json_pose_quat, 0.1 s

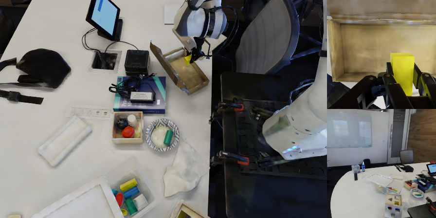R 327 -401 107, 12 8 -99, 56 -83 0, 30. Camera 407 298 914, 3 -45 -89, -100 -7 0
{"arm": {"position": [0.327, -0.401, 0.107], "rotation": [0.021, -0.954, -0.291, -0.072], "gripper": 0.030}}

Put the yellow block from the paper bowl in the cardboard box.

{"arm": {"position": [0.327, -0.400, 0.095], "rotation": [0.021, -0.954, -0.291, -0.073], "gripper": 0.000}}
